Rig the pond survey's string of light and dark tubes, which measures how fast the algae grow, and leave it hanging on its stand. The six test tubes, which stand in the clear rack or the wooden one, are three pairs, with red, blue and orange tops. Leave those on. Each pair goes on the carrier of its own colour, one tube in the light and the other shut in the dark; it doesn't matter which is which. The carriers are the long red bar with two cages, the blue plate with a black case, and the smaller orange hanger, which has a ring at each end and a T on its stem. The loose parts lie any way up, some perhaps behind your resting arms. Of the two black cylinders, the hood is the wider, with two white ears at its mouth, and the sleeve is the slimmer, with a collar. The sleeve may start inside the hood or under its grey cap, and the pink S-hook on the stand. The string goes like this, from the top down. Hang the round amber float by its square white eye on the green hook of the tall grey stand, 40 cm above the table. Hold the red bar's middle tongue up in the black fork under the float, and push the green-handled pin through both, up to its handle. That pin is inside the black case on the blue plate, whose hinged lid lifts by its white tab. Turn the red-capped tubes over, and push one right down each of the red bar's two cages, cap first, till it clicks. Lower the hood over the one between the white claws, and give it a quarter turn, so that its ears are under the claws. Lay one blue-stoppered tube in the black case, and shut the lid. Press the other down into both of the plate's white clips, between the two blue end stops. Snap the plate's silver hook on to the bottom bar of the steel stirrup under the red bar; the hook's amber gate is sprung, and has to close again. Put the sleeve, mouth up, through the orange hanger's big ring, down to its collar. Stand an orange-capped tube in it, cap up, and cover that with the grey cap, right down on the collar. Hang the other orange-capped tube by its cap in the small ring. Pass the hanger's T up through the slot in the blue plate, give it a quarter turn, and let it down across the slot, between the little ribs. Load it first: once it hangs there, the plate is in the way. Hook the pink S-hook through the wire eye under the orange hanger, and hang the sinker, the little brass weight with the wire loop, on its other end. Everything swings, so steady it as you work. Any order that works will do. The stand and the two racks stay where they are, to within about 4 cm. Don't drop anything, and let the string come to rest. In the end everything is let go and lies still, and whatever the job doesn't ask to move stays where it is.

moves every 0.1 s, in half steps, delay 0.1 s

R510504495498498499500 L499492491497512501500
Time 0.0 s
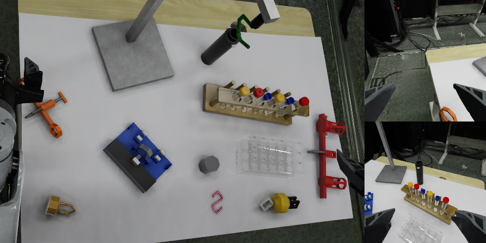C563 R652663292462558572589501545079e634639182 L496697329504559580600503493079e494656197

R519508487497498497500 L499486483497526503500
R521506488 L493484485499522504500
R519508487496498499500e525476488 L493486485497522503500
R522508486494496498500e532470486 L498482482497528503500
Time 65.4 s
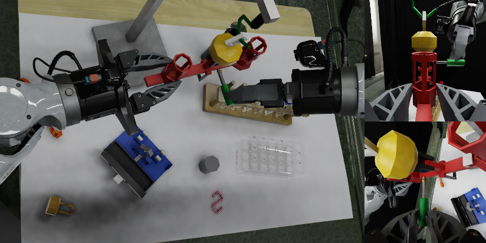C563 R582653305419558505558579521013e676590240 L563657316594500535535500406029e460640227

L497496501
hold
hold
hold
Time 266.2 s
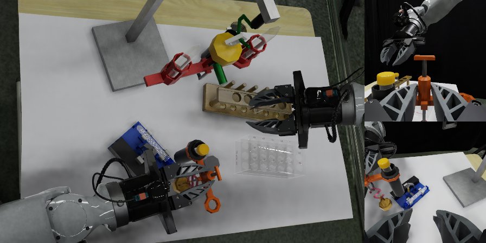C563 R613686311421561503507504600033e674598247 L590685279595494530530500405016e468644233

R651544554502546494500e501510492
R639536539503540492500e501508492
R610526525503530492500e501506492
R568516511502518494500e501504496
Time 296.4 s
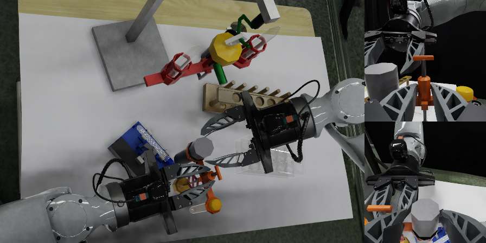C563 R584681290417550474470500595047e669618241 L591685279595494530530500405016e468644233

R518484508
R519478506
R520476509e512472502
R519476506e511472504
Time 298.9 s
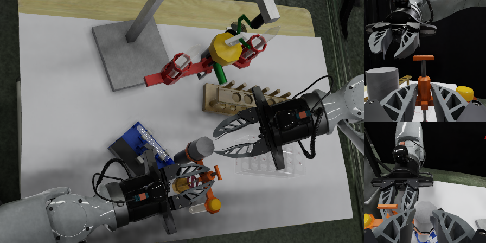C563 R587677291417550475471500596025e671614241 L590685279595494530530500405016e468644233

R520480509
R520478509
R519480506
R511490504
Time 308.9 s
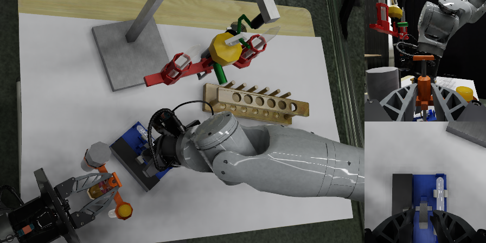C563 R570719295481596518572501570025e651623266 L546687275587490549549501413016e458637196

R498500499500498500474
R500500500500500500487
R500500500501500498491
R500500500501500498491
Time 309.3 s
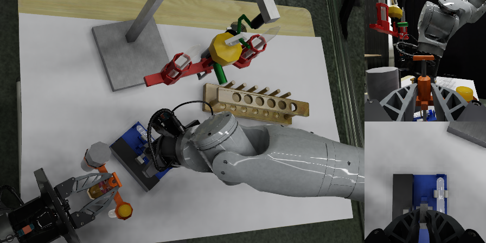C563 R570719295481596518571501570010e651623266 L546687275587490549549501413016e458637196

R499500502500500500491
R502488501
R502476501
R501472503
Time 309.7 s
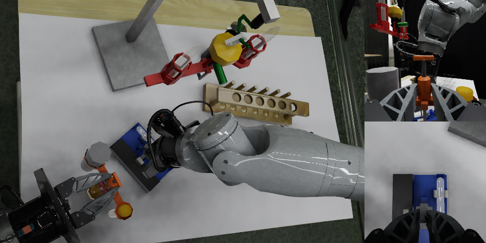C563 R570717295481597518571501570010e651623266 L546687275587490549550501413016e458637196

R501472503
R504470499
R506468500
R506468500e510476508
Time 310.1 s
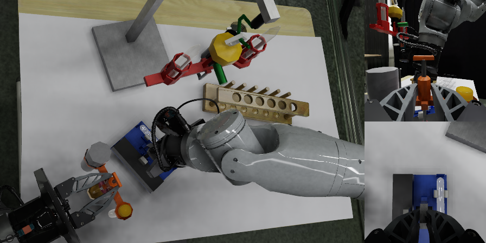C563 R570712294481597518571501570010e653621266 L546687275587490549550501413016e458637196

R506470500e509474510
R505480504
R503492503
hold
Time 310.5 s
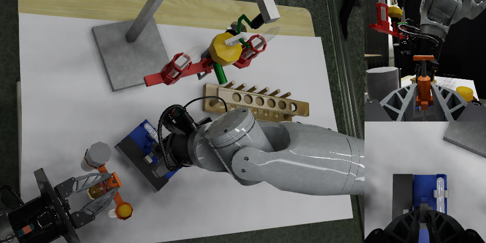C563 R571707294481596518571501570010e655617267 L546687275587490549550501413016e458637196

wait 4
R506490502501496503491
R510480501502492505491
R517474499502492505491
R515474499502492505491
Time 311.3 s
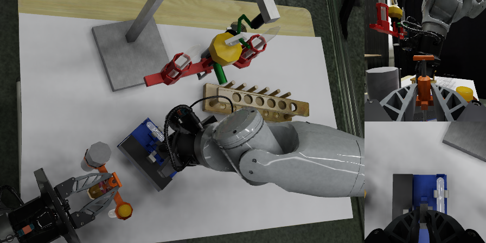C563 R573705294478596519569502572010e658615265 L546687275587490549550501413016e458637196

R515474499502492505491
R515474499502490507491
R515476501502492507491e523464489
R516476501502494505491e520466490
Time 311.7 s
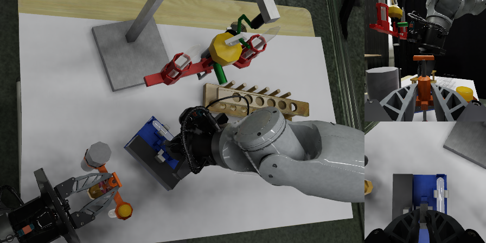C563 R575700294473594518564504576010e662610262 L546687275587490549550501413016e458637196

R516474501504492506491
R516474501504492506491
R515474501502492505491
R515474501502490505491
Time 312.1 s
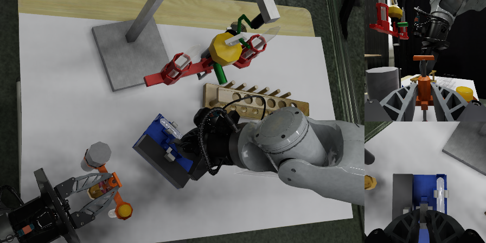C563 R578695294467593519559505580010e667604258 L546687275587490549550501413016e458637196

R516474501504490506491
R515478501502494505491
R513478500502494505491
R511474499502490505491
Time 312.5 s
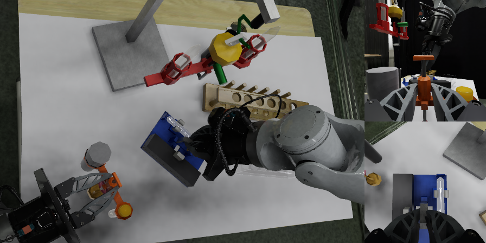C563 R581690294462591519554505584010e671599253 L546687275587490549550501413016e458637196

R513472498502490505491
R515472501502490505491
R515472501504490508491
R512476502504490506491
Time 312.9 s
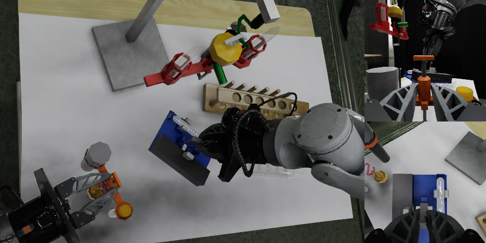C563 R583684293457589517547506588010e674595248 L546687275587490549550501413016e458637196

R511476499502488505491
R509472499502486505491
R510470501504488506491
R509470503504486506491
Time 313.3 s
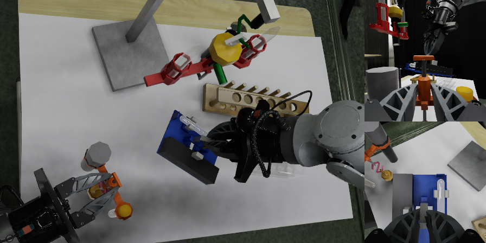C563 R585679293452587515538505592010e676592243 L546687275587490549550501413016e458637196

R508476501503488503491
R508474503504488501491
R504470499503482503491
R502468501505480504491
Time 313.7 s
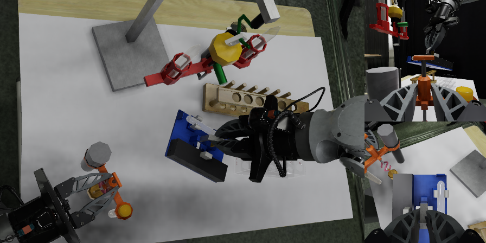C563 R587674292449585511528504596010e677590240 L546687275587490549550501413016e458637196

R505476504506486502491
R502476501504484501491
R499472497504478501491
R498468499504476499491
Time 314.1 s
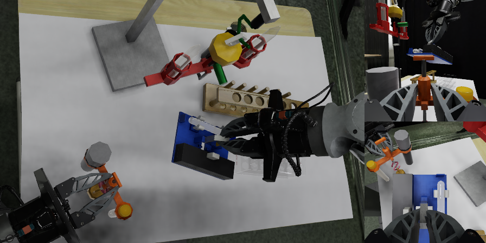C563 R587669291446584506515502599010e677589238 L546687275587490549550501413016e458637196

R499480502503486499491
R495480502504486499491
R492476497503478497491
R492474499504476495491
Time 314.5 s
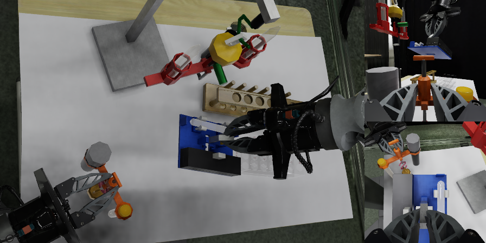C563 R587665291446584502504500600010e677589239 L546687275587490549550501413016e458637196

R487476500506476494491
R482478496505474491491
R482480496504478493491
R478486497503480492491
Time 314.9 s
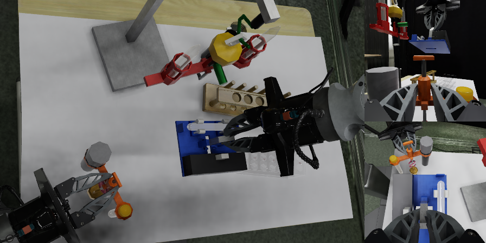C563 R584660290451587494484497599010e675589245 L546687275587490549550501413016e458637196

R474492495503482491491
R470492494504480489491
R479494495503486492491
R478496497502488494491
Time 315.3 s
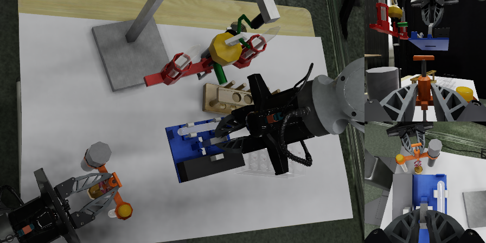C563 R580659289458590490471497596010e672590254 L546687275587490549550501413016e458637196

R478502497501490492491
R476502496501490490491
R479502495501490492491
R480502495502490494491
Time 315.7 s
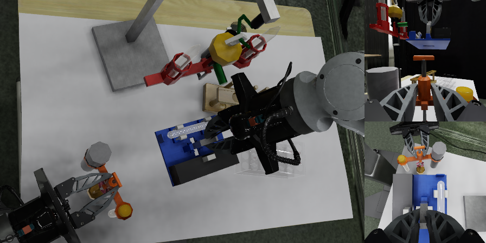C563 R575659288464593489464498593010e668590261 L546687275587490549550501413016e458637196

R484502497502492494491
R491502497499494496491
R490502499499496496491
R488502498502496494491
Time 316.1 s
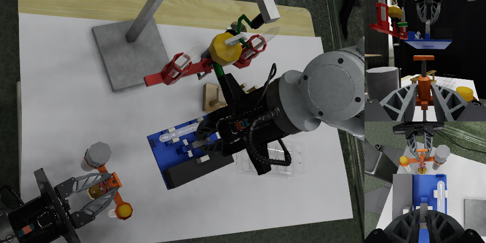C563 R572659287468594488460498592010e665590266 L546687275587490549550501413016e458637196

R486502497502494494491
R489502496499494496491
R492502497
R492502499501498496491
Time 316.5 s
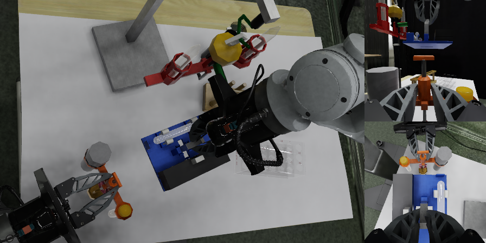C563 R570659287471595488457499590010e662590269 L546687275587490549550501413016e458637196

R492502499501496496491
R492500499
R494500498499498496491
R494502498
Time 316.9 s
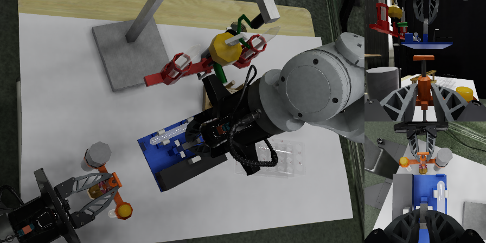C563 R569660287473596488455499589010e660590272 L546687275587490549550501413016e458637196

R492502499501496496491
R494502500
R492500497499496497491
R494502498
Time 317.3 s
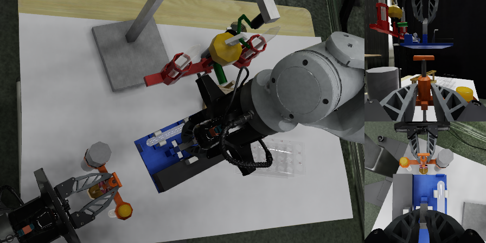C563 R567660286475596488453499588010e658589274 L546687275587490549550501413016e458637196

R494502500501498496491
R494502500501496496491
R494500498
hold
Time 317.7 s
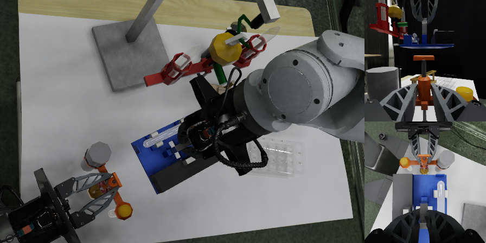C563 R566660286478597487451500587010e655589276 L546687275587490549550501413016e458637196

Re497490503
Re497490503
hold
hold
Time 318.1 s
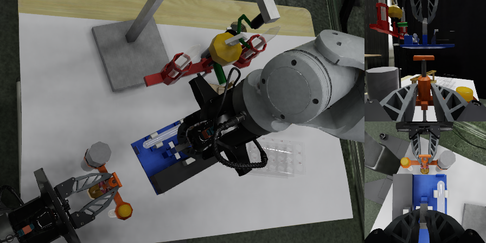C563 R566660286478597487451500587010e655588276 L546687275587490549550501413016e458637196

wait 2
R489500496
R479500488
R474500485
R474502483
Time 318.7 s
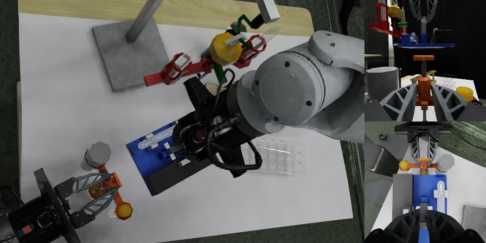C563 R564660285478597487451500587010e653588278 L546687275587490549550501413016e458637196

R474502483
R479500487
R479500487
R477500486e478490516
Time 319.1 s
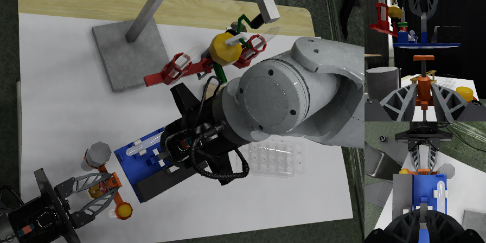C563 R559660282478597487451500587010e649589281 L546687275587490549550501413016e458637196

R474500483e475488517
R475500487
R474502485
R480500489
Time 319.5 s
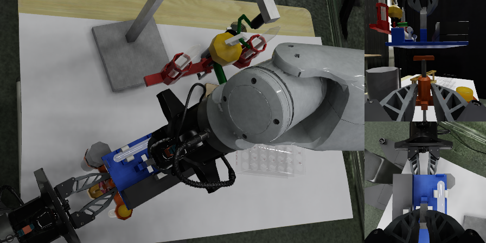C563 R554660279478597487451500587010e645588284 L546687275587490549550501413016e458637196

R481500487
R477500488e476488513
R474502483e471484516
R478502490
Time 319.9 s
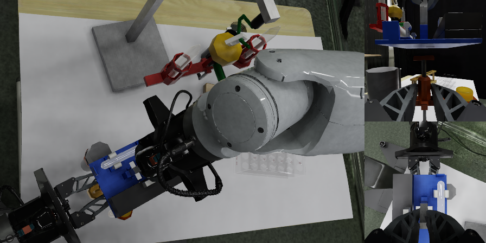C563 R549661276477597487451500587010e640588287 L546687275587490549550501413016e458637196

R480500489
R480500489
R486500491e485484507
R489504494e485478506
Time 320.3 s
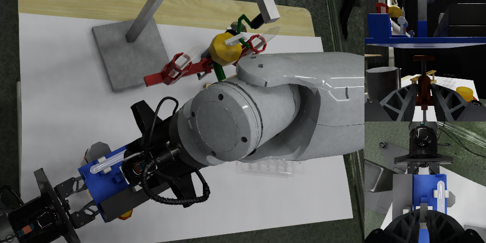C563 R545661275478597487451500587010e636588289 L546687275587490549550501413016e458637196

R492508499
R491510495
R494508494
R497504497e493480502
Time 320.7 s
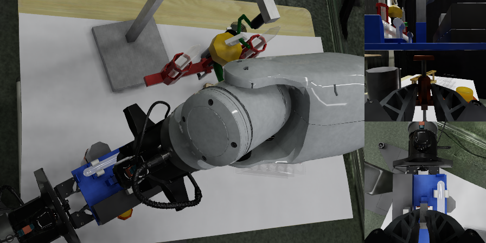C563 R543662274478597487451500587010e633585290 L546687275587490549550501413016e458637196

Re496476501
R502504505
R502508501
R501510498
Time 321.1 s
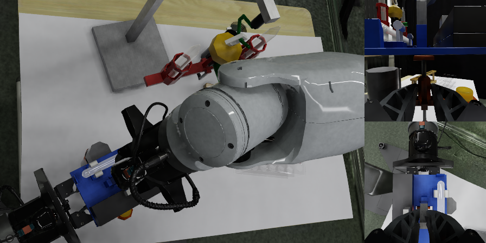C563 R543662273478597487451500587010e632583290 L546687275587490549550501413016e458637196

R501512498e491474501
R500510500e489464501
R503508503
R501508503
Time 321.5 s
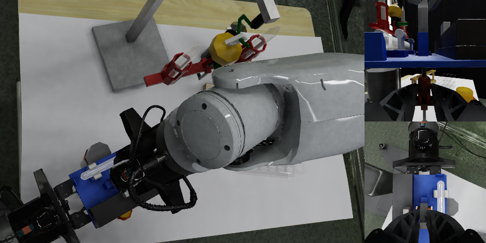C563 R543665273478597487451500587010e631580290 L546687275587491549549501413016e458637196

R500508500
R500508500e489470501
R500508500e485462499
R503506503
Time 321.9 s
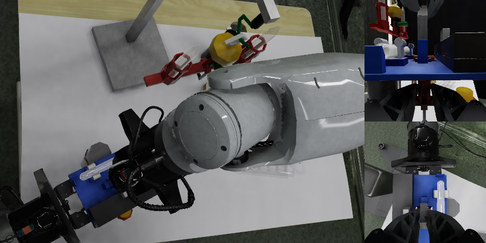C563 R543666273478597487451501587010e630578290 L546687275587490549549501413016e458637196

R501506503
hold
Re494486498
Re496486499
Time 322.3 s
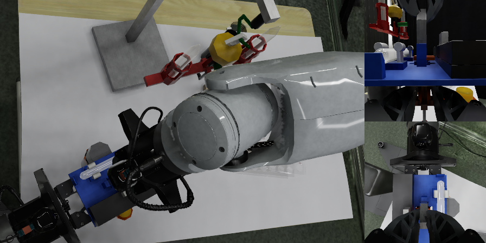C563 R543667273478597487451500587010e628575291 L546687275587490549549501413016e458637196

hold
R502500501500484500491
R501500498500468500491
R502500501501462498491
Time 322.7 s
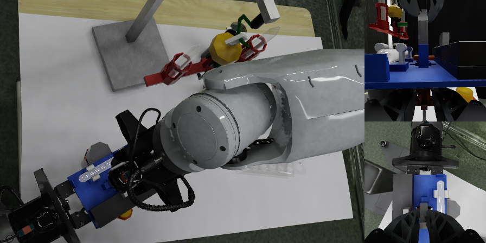C563 R543667273478597486447500585010e627573290 L546687275587490549549501413016e458637196

R501500503500462500491
R501500503500462500491
R502500501501462498491
R502500501501462498491
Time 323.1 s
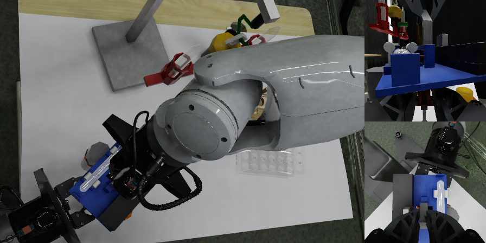C563 R543667273483596479423500564010e622567290 L546687275587490549549501413016e458637196

R501500503500462500491
R501500503500462500491
R502500501503462499491
R502500501503462499491
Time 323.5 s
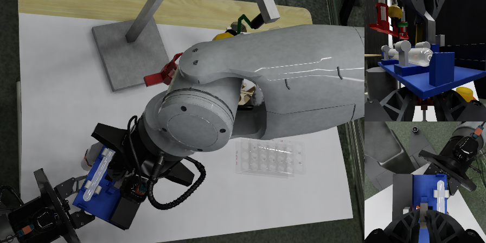C563 R543667273490596476408500539010e617564291 L546687275587490549549501413016e458637196

R502500501500462500491
R501500503500462500491
R501500503501462498491
R502500501501462498491
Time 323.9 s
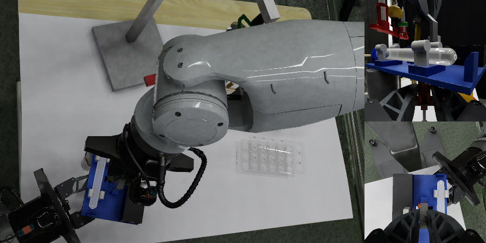C563 R543667273497597474401500512010e612563291 L546687275587490549549501413016e458637196

R502500501500462500491
R501500503500462500491e486510504
R499500502501462498491e485512506
R498500499500462500491
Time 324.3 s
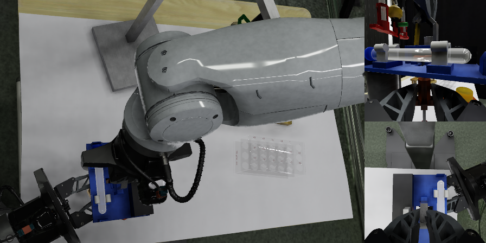C563 R544667273505597474401500483010e608564291 L546687275587490549550501413016e458637196

R498500499500462500491
R500500500500462500491
R500500500500462500491
R500500500500478500491
